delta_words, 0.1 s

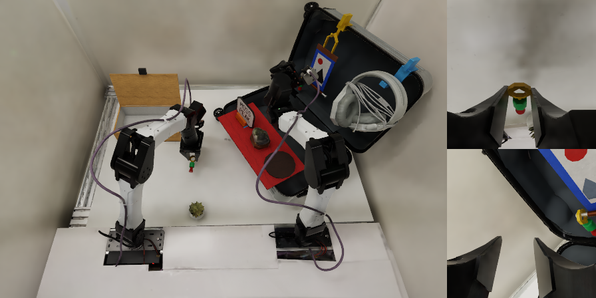R 249 626 742, 51 -11 85, 64 71 -29, 43. L -113 890 497, 7 100 4, 99 -6 -9, 28. Camera 950, 1 86 52, 100 -2 0

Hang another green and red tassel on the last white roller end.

R left 36 up 16 near 12 tipnear 6 ccw 7 tipright 7 open 1 L right 17 up 36 away 23 tipaway 5 ccw 5 tipright 10 close 28
